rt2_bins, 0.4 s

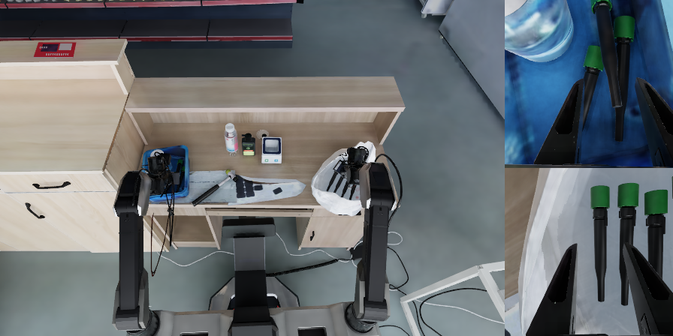R 554 -407 99, 62 -7 -78, -49 -81 -32, 34. L 571 334 83, 67 -8 -74, -11 -99 0, 39. Camera -114 -12 1153, 55 0 -83, -3 -100 -2

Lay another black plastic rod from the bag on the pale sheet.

0 128 126 126 128 128 128 173 129 128 128 128 129 128 147
